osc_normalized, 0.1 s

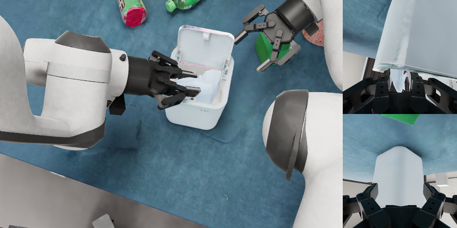R 586 -99 129, -65 55 -52, -63 -78 -4, 78. L 452 8 171, 34 -81 -47, 88 45 -14, 29. Camera 125 -51 860, 34 10 -93, 29 -96 0

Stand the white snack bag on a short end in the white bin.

[-0.025, 0.023, -0.013, 0.006, 0.012, -0.012, -0.84, -0.001, 0.004, 0.004, 0.000, 0.000, 0.000, 0.15]
